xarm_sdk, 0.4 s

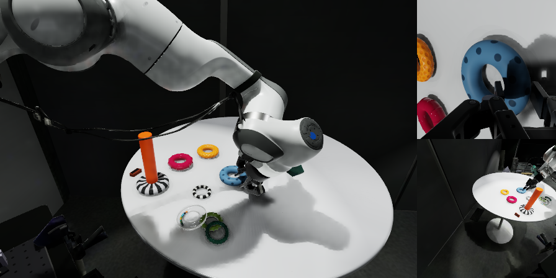R 682 -112 25, 15 63 -76, -23 -73 -64, 34. Camera 192 -493 508, 60 65 -47, 73 -68 -1
arm.set_servo_cartesian([682.1, -112.3, 25.2, -139.9, 1.9, -16.1])
arm.set_gripper_position(329)

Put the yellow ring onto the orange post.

arm.set_servo_cartesian([688.5, -126.0, 25.8, -138.3, 0.4, -16.7])
arm.set_gripper_position(331)
